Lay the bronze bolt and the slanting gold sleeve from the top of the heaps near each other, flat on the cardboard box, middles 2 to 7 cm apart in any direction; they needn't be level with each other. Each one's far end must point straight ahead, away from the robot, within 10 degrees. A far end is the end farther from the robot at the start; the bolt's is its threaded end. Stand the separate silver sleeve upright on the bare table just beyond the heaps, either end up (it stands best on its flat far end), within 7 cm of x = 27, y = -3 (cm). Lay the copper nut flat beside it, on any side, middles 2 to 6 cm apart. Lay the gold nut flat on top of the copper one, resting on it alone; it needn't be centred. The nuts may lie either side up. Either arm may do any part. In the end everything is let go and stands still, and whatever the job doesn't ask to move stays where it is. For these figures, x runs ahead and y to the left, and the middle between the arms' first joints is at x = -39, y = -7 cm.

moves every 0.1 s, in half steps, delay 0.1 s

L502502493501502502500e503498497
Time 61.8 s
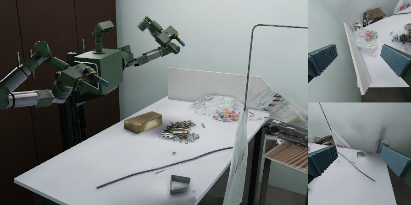C520 R449609587587537467464500407086e333618558 L547610804573563473441538429086e533617873

L504510471503508508500e510494486
L506518440506516515500e521486471
L504526411511522524500e532476454
L502536389513526529500e539470439
L498546368512528534500e544468424
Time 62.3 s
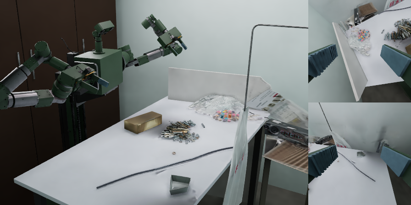C520 R449609587587537467464500407086e333618558 L548614790560574468428532439086e537614866

L494558355515528539500e546466411
L488570345518526542500e545462396
L482582340520522542500e543462384
L475594341519518540500e535464374
L473606346520514537500e528468368
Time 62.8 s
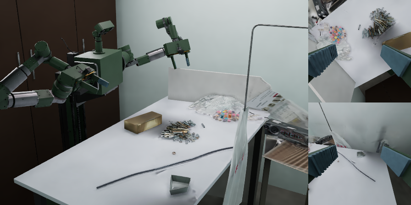C520 R449609587587537467464500407086e333618558 L546631750521593471409508460086e548605840

L476616353521510533500e520470363
L480624365522504526500e508474361
L486630380522498520500e500478361
L494630396517496513500e492484369
L504624411515494507500e486490380
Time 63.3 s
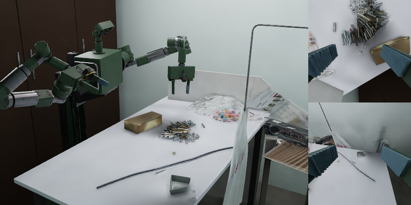C520 R449609587587537467464500407086e333618558 L542662714496599488408492462086e551598805

L511616426515494501500e479494386
L518604440511494496500e475496398
L521586454509496495500e476500417
L522566466508496493500e478502434
L517548477504498494500e482502451
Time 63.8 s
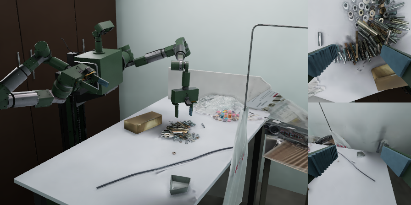C520 R449609587587537467464500407086e333618558 L547688697498600498410497456086e546596780

L508530488e490502474
L503514497e497502491
L500506500
hold
L499502503
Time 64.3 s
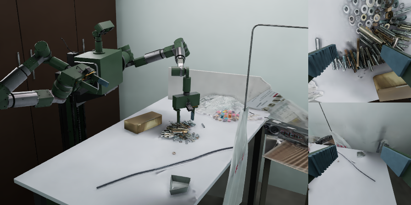C520 R449609587587537467464500407086e333618558 L548693694500600499410499456086e545597775

L499502503
L499504503
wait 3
L502506499493498505460
L504510499484496510460
L508516497473496519460
L509520495466496523466
L512522498468494523478
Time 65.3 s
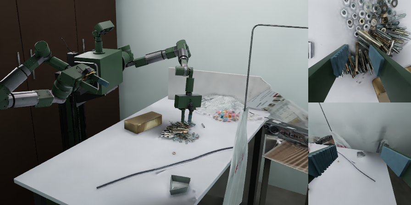C520 R449609587587537467464500407086e333618558 L549696693490598484412484455032e548602783

L510520498470494522492
L508516499475494518500
L506514500480494514500
L504508499486498509500
L502506499491498505500
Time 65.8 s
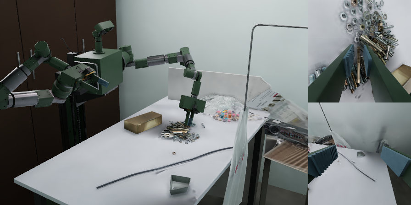C520 R449609587587537467464500407086e333618558 L552700692476589461418460459018e554615800

hold
hold
hold
hold
L497508499
L493516498
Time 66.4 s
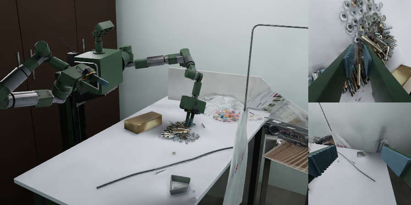C520 R449609587587537467464500407086e333618558 L552700692476588459419458459018e554618801

L493516498
L495514498
L495510498
L496508500
L498504501500500500482
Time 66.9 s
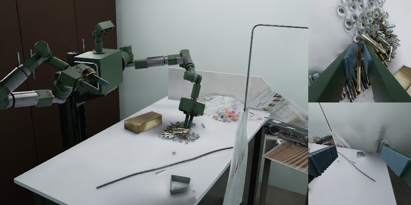C520 R449609587587537467464500407086e333618558 L550703691476588459419458459018e554619801

L500502500501500502482
L500500500500500500493
L500502500500500500493
L500502500500500500493
hold
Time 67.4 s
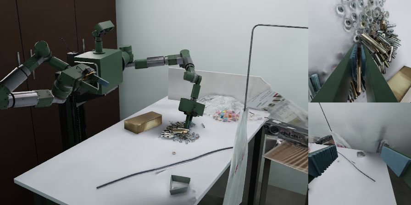C520 R449609587587537467464500407086e333618558 L550704691475588459419458459008e554619801

hold
L503494501
L504486500
L503472501
L500458500
L502456499
L502460499
L500478500
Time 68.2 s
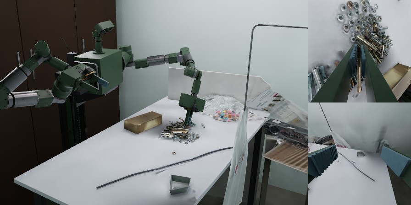C520 R449609587587537467464500407086e333618558 L550695692475588459419458459008e554615802

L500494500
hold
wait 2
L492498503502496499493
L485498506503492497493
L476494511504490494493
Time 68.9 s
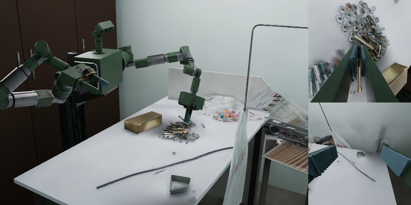C520 R449609587587537467464500407086e333618558 L549694692476588459420459457008e554612802

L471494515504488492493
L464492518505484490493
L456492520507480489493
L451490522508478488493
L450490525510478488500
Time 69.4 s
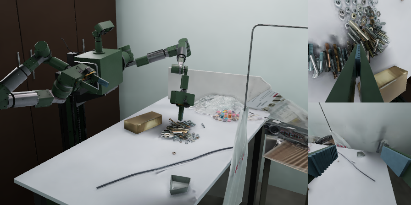C520 R449609587587537467464500407086e333618558 L538693697491592462427468440000e551598803

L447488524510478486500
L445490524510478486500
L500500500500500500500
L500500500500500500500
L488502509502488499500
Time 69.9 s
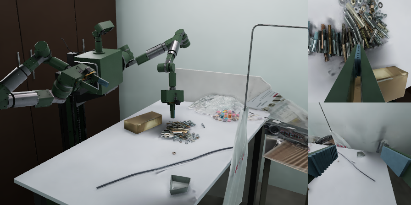C520 R449609587587537467464500407086e333618558 L530691701501594466433476430000e547586798

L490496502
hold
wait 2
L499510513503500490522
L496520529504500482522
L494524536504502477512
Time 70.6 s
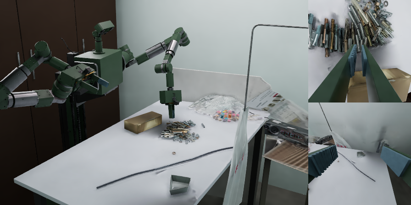C520 R449609587587537467464500407086e333618558 L529693704509594468434482427022e545583795

L495526538506502475500
L494526536506502476500
L493524534505502479500
L496518525505502483500
L497512514503502490500
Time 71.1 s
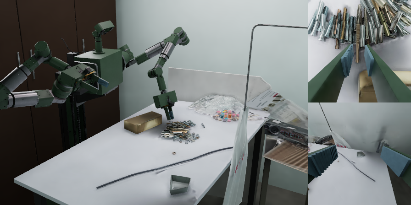C520 R449609587587537467464500407086e333618558 L528699713526592472432497427022e544582791

L498504505
hold
hold
hold
L499510498503502501500
L500518496
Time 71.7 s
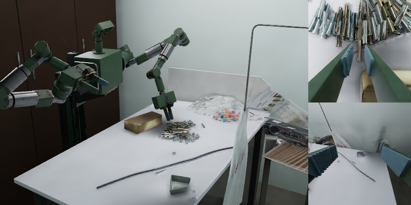C520 R449609587587537467464500407086e333618558 L528700714529592473431500428022e544583789

L502520495
L503518497
L503516497
L503514497
L503510497
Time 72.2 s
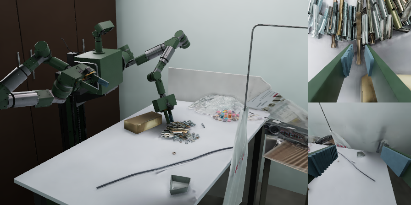C520 R449609587587537467464500407086e333618558 L528705713528592473430500428022e545587787

L503506497
L502504499501500502478
L500502500501500502478
L500500500500500500491
L500500500500500500491
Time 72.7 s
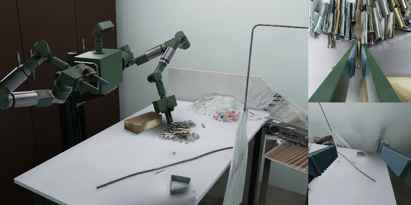C520 R449609587587537467464500407086e333618558 L528706712527593474430500428010e545588787

L500500500500500500491
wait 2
L498494501
L497490503
L496480506
L494474507
L495462504
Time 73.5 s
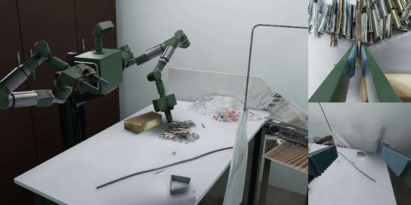C520 R449609587587537467464500407086e333618558 L528702713527593474431500428010e544584788

L499452503
L502454499
L502462499
L500480500
L500494500
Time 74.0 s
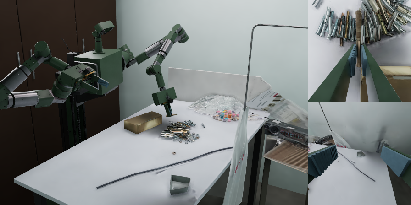C520 R449609587587537467464500407086e333618558 L528693714528593474431500428010e541577791

hold
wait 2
L498492501505496507491
L496486501510492511491
L489478500515486518491
L482474502519482523491
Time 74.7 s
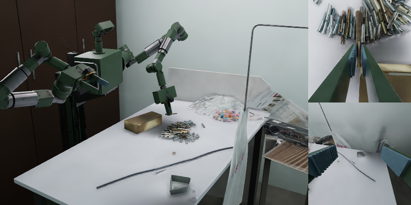C520 R449609587587537467464500407086e333618558 L526691714522595480434500425010e539574790

L461480504516480522491
L442488504513478517491
L434498505509480512491
L432502506505484509491
L432504506505484509491
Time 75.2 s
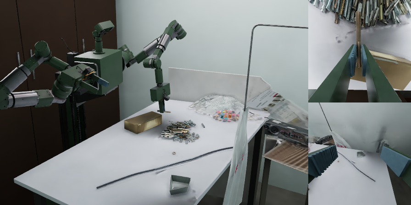C520 R449609587587537467464500407086e333618558 L514688715509599494449500414010e535570784

L432504506505484509491
L434504507503484508491
L438504506503486508491
L448508504504490505491
L458512503503490503491
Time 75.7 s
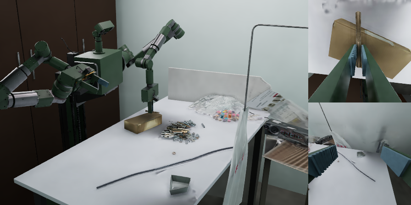C520 R449609587587537467464500407086e333618558 L497689717502600499462500408010e531569777

L474520503501494504491
L488526502
L496524501
L498520501
L498514501
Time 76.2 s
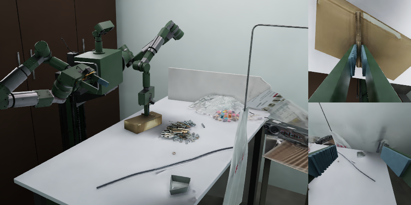C520 R449609587587537467464500407086e333618558 L492694717500600499465500406010e529570772

L498510501
L500504500502500499514
L500502500500500500511
L500502500500500500505
hold
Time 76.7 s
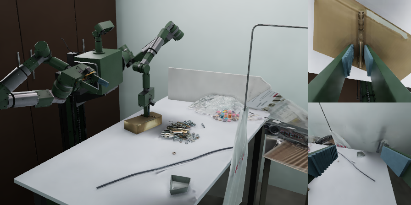C520 R449609587587537467464500407086e333618558 L492696718501600500465500406020e529570771

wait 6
L500482500
L500464500
L522458485502498499500
L545460473
L566482459504496499500
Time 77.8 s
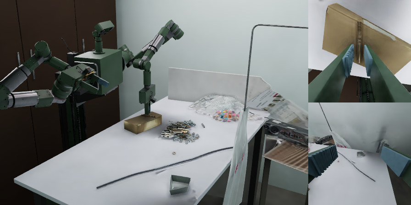C520 R449609587587537467464500407086e333618558 L495689716501600501465501406020e530570773

L581500449508494499500
L585508447508494499500
L583508448508494499500
L583508448508496499500
L583510448508496499500
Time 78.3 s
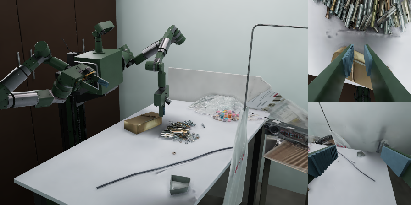C520 R449609587587537467464500407086e333618558 L517688702502600507469507405020e532577768

L583510448508494499500
L583510448506494500500
L578510450506496500500
L571508455506496498500
L557516464506496498500
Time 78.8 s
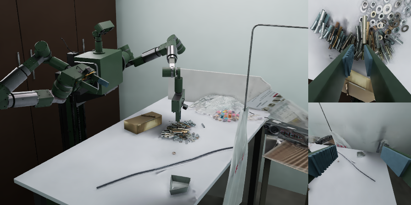C520 R449609587587537467464500407086e333618558 L541690687503599514474514405020e532591756

L549522471
L528532483
L511538496503500501500
L502528499
L500518500
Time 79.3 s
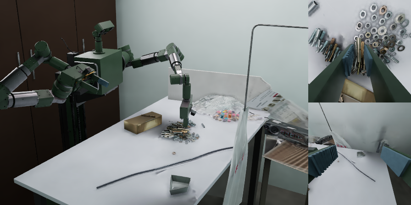C520 R449609587587537467464500407086e333618558 L548696684502599516474516405020e530600750

L501510502e508514504
Le508512504
hold
hold
hold
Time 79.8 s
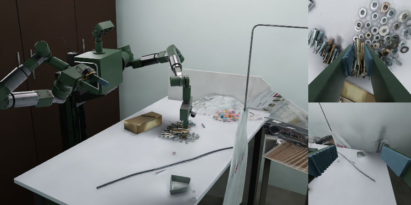C520 R449609587587537467464500407086e333618558 L548698684503599516474516405020e531603750

L501510502
L500520504
L500522504
L501520504
L501516502
L501512502
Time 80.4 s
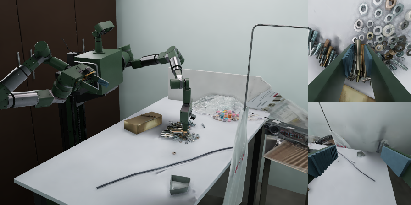C520 R449609587587537467464500407086e333618558 L548703684502599516474516405020e532605750

L500504500500500500480
L500500500500500500480
L500500500500500500489e506508504
L500500500500500500490
L500502500500500500490
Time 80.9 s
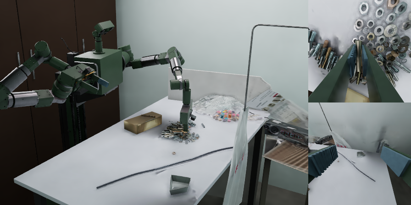C520 R449609587587537467464500407086e333618558 L548703685503599516474516405011e532606750

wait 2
L500492500
L499486498
L499472498
L500458500
L502456499
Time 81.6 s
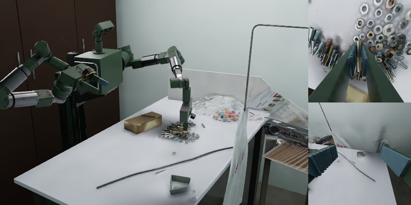C520 R449609587587537467464500407086e333618558 L548699685502599517474517405011e532604751

L502460499
L500478500
L500494500
hold
hold
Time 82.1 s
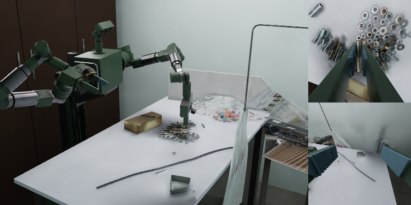C520 R449609587587537467464500407086e333618558 L548694684503599516474517405011e532600752

L483498506
L467496514497502499490
L444492523493504498490
L429488528493504498490
L418486532491504499490
L411488537491504499490
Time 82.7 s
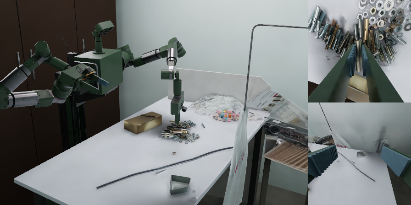C520 R449609587587537467464500407086e333618558 L534693690503599512473513405011e534592758

L409486538491506499490
L409486536491506499490
L411488537491506499490
L411488537491506499490
L418488532493506498490
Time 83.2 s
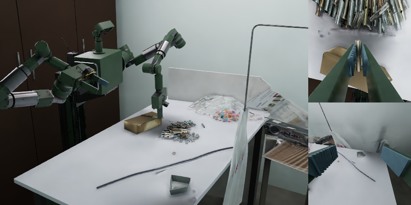C520 R449609587587537467464500407086e333618558 L507690701504600503468505405011e532579766

L427490529493504498490
L440494522493504498490
L449498519496504500490
L466512512
L479526508
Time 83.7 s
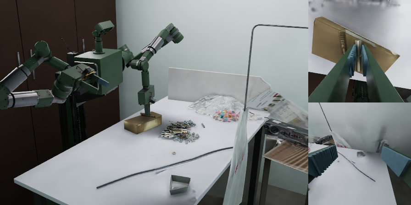C520 R449609587587537467464500407086e333618558 L493689706505600499466501406011e529573766

L491528503
L498524501
L500516500
L500512500
L499506498497502499514
